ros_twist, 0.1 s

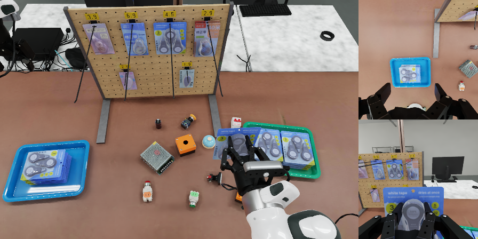R 323 -180 398, 98 6 -17, 6 -100 0, 47. L 530 514 482, -5 3 -100, 4 -100 -3, 89. Camera -4 -2 1010, 55 0 -84, 0 -100 0

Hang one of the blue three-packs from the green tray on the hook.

right_twist: {linear: {x: -0.022, y: 0.141, z: -0.005}, angular: {x: 0.00, y: 0.00, z: 0.00}}
right_gripper: {position: 0.007}
left_twist: {linear: {x: 0.000, y: 0.000, z: 0.000}, angular: {x: 0.00, y: 0.00, z: 0.00}}
left_gripper: {position: 0.089}
